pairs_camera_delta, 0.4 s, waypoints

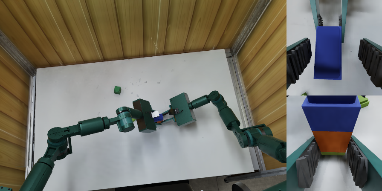R 106 121 1404, -79 40 46, -26 -90 35, 32. L 70 119 1352, 53 18 83, 22 91 -34, 59. Camera 1385, -2 -35 -94

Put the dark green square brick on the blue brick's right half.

R: position x=+0 y=+0 z=+0 grip=-32 | L: position x=-90 y=-93 z=-86 rotation rx=+1.7 ry=-5.8 rz=-19.2 grip=-1
